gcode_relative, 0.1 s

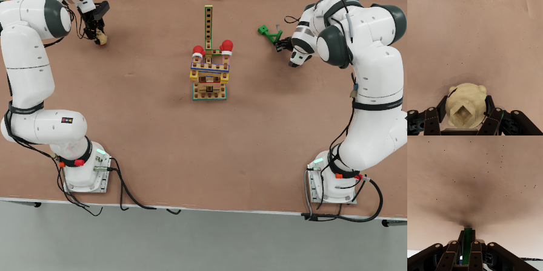R 644 -330 22, 59 44 -68, -60 80 1, 14. L 623 580 32, -29 -13 -95, -95 18 27, 65. Camera -307 -3 1138, 36 2 -93, 5 -100 -1

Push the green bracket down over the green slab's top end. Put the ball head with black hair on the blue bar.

T1 G91 G1 X0.1 Y0.5 Z0.5 A0.0 B0.0 C0.0 S0.1
T2 G91 G1 X0.0 Y0.0 Z0.0 A0.0 B0.0 C0.0 S24.7
